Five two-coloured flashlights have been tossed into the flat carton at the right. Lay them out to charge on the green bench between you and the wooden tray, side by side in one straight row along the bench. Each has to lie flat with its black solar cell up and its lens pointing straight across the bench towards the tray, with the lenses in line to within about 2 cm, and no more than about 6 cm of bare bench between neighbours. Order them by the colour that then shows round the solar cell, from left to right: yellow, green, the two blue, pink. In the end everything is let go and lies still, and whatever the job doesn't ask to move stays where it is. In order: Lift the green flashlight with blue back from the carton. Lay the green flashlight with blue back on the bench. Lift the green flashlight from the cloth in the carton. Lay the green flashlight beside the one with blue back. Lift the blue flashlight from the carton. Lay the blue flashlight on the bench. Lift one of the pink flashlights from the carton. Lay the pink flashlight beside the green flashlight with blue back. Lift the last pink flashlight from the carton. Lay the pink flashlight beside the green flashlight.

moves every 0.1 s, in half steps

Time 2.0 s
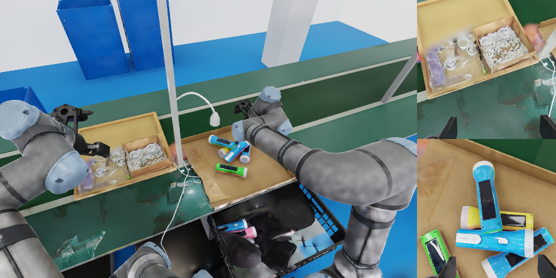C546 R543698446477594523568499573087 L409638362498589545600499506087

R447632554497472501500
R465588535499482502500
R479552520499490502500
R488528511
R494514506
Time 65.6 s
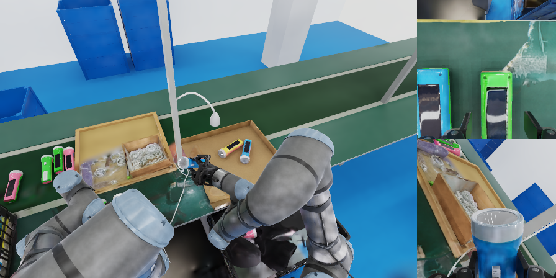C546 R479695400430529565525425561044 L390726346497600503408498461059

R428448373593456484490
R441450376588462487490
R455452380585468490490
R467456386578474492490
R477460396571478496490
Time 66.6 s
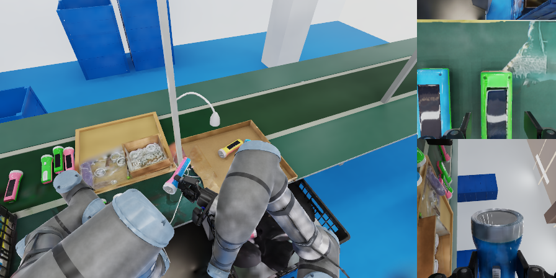C546 R469683370415492552509400500044 L390726346497600503408498461059

R501496484511498499490
R501500492
R499500496
hold
hold
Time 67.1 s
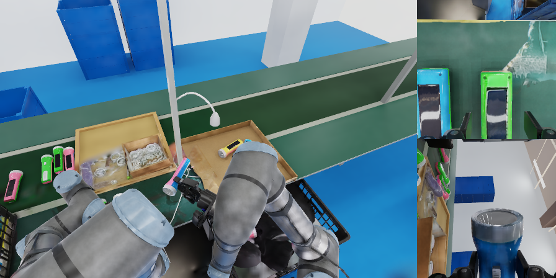C546 R469683369414490551509400496044 L390726346497600503408498461059

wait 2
L508500501499502497500
L528496503497512489500
L559492506495522475500
L591482511493536462500
L619470509491544449500
L637456507491550443500
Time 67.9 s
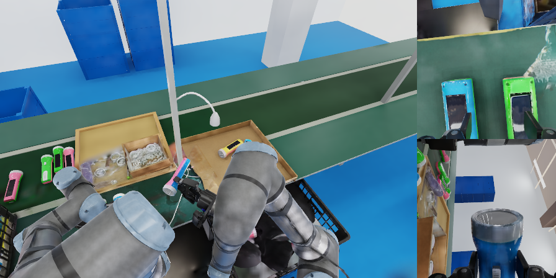C546 R469683369414491551509400496043 L399724347511599499404511473059

L642446504492548441500
L630444500495544446500
L604450498495532456500
L570464498497522470500
L540478498499512483500
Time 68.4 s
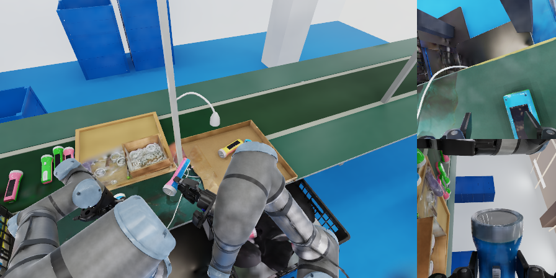C546 R469683369414491551509400496043 L416718347534594492406533491059

L521488499499506491500
L510494501
L504498501
hold
hold
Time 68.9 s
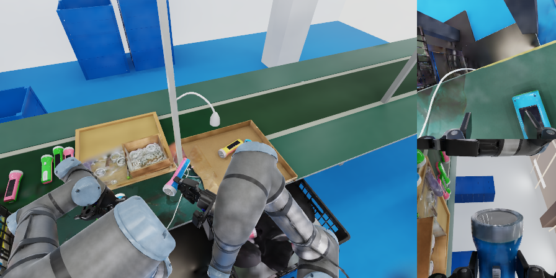C546 R469683369414491551509400496043 L419716347538592491407537493059

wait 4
L505496504501502496500
L520488511499508489500
L543476524499516477500
L569458539498526461500
L595440556496534446500
L618422570497538432500
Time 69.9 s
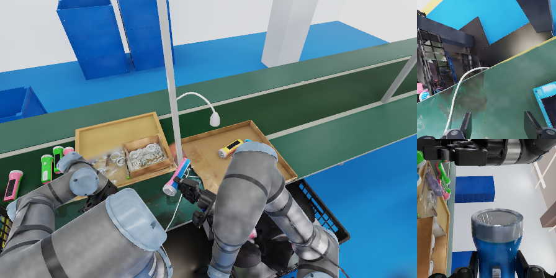C546 R469683369414491551509400496043 L426712351549586486413550501059

L635404582496540423500
L647390592494538416500
L653382598492534413500
L651378604490528415500
L645382604488522420500
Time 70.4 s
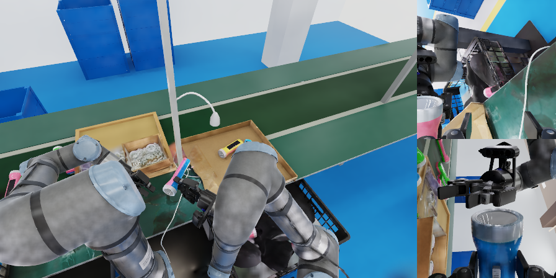C546 R469683369414491551509400496043 L448696365576558471444582513059

L635392603488516427500
L619406593489512437500
L598424580489506450500
L573446561491504463500
L548466541493502477500
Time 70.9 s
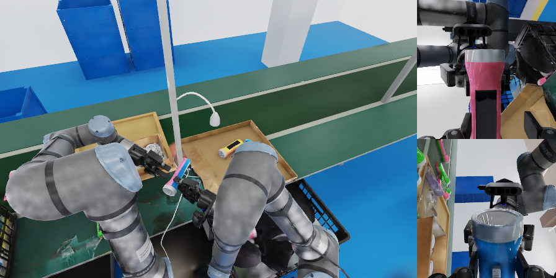C546 R469683369414491551509400496043 L463683377588531464471595511059

L528480524496500486500
L515490511498500493500
L507496504
hold
hold
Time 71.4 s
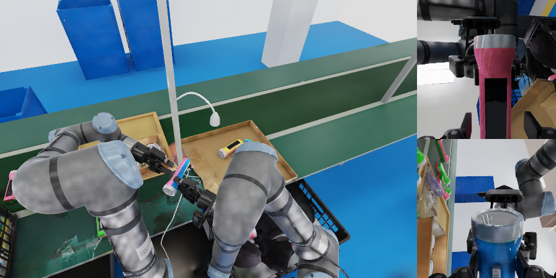C546 R469683369414491551509400496043 L467681380589526463476597510059

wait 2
L508504494498498493506
L517508487495494488506
L518508485496494486506
L525510483495494488506
L529510482498496493500
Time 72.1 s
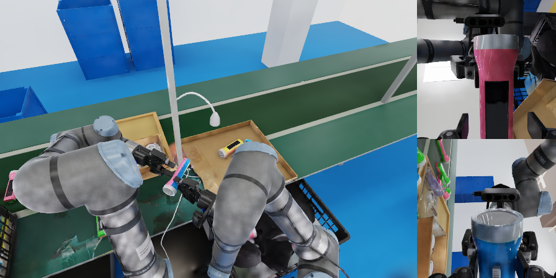C546 R469683369414491551509400496043 L469681379591521464481598508066

L535510482
L537510483
L535508484
L530506486500500500460
L525504489500500500460
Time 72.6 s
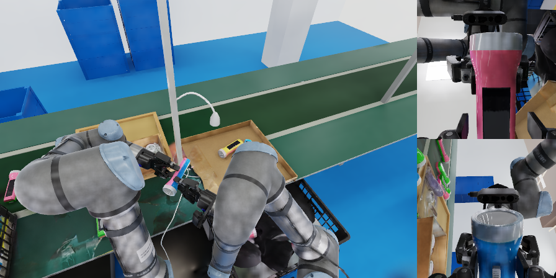C546 R469683369414491551509400496043 L474683377592519465482598508066

L517502493500500500460
L510500495
L506500496500500500460
L503500497500500500460
L501500496500500500460
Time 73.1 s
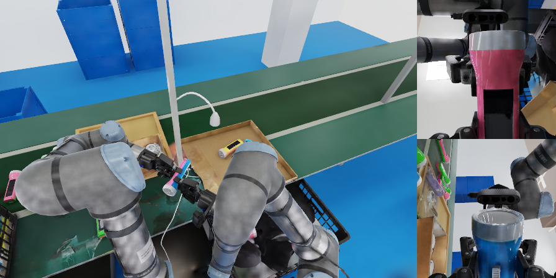C546 R469683369414491551509400496043 L476683376592519465482598507041

L501500496500500500460
R500496500500500500523 L501498496
R500494500500500500523 L501494498
R500494500500500500523 L501494498
R500494500500500500523 L501494498
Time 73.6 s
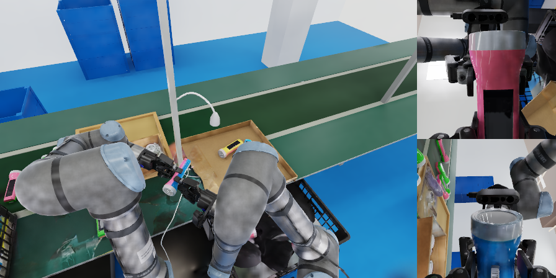C546 R469682369414490551509400496057 L476683376592519465483598507041

R500498500500500500517 L501496498
L501496498
R508494496 L493488502
R513486494 L485480506
R518480489 L480474510
